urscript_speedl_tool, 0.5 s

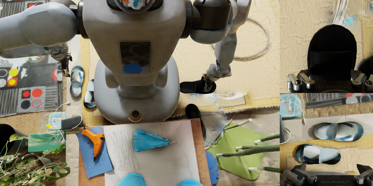R -406 1102 504, 0 100 1, -1 -1 100, 103. L 442 1290 470, -5 100 2, 3 3 -100, 83. Camera 1441, 1 95 31, 100 -1 0

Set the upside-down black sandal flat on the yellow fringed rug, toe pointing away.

speedl(in_tool([-0.003, -0.002, -0.001, 0.00, 0.00, 0.00]), a=5) # right
rq_move(0) # right
speedl(in_tool([0.002, -0.004, 0.087, -0.01, 0.00, 0.00]), a=5) # left
rq_move(151) # left
